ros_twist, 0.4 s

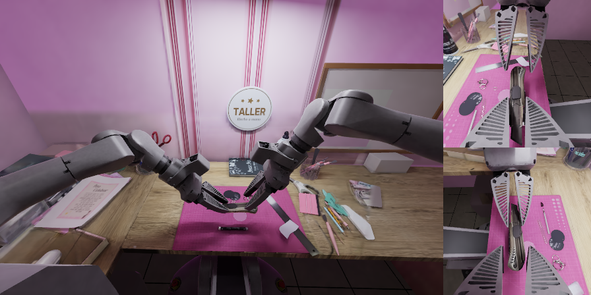R 187 -60 132, 3 48 -88, 100 -4 1, 48. L 187 22 105, 3 -71 -70, -100 -4 0, 29. Base. Camera -238 26 584, 86 1 -51, 1 -100 0

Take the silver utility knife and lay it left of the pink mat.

right_twist: {linear: {x: -0.027, y: -0.143, z: 0.006}, angular: {x: 0.03, y: -0.02, z: -0.87}}
right_gripper: {position: 0.050}
left_twist: {linear: {x: 0.024, y: 0.146, z: 0.006}, angular: {x: -0.03, y: -0.02, z: 0.73}}
left_gripper: {position: 0.000}
cmd_vel: {linear: {x: 0.000, y: 0.000}, angular: {z: 0.000}}
